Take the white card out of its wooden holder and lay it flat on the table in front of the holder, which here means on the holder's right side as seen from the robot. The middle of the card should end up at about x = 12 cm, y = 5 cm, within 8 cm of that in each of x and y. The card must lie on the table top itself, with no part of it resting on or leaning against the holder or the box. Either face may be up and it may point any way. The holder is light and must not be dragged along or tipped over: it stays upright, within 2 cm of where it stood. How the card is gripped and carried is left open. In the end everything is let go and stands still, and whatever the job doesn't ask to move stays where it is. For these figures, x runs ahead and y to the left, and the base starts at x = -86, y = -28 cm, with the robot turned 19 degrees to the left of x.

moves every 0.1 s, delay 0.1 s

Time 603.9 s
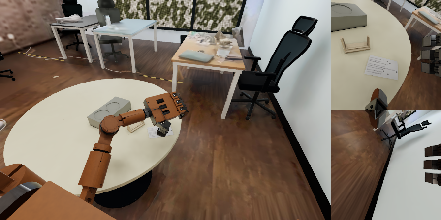C539 R655679298510580559404491528114e605638194 L503634394460589522518484597115e440632290 E524539

done
